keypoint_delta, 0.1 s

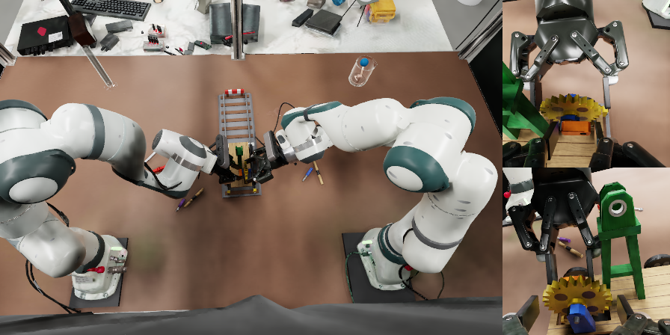R -2 1022 442, -83 52 -18, -9 20 98, 87. L -36 1010 431, 68 73 0, 10 -10 -99, 44. Camera 1117, 1 91 41, 100 -2 0

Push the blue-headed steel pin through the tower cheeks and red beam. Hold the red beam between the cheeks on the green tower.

R524482505501500496500502505 L480478500500500505501499496
